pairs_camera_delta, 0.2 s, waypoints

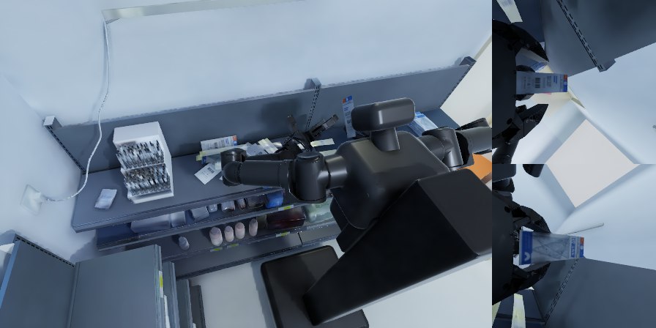R 485 -179 1170, -82 -56 -12, -15 1 99, 75. L 403 -215 1157, 79 -59 16, 18 -3 -98, 102. Camera 1027, 0 -60 -80

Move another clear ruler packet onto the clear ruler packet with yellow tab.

R: position x=+6 y=-6 z=-5 rotation rx=+0.5 ry=+0.0 rz=+0.1 grip=-13 | L: position x=-11 y=-5 z=-7 rotation rx=+0.7 ry=-0.4 rz=-0.2 grip=+1
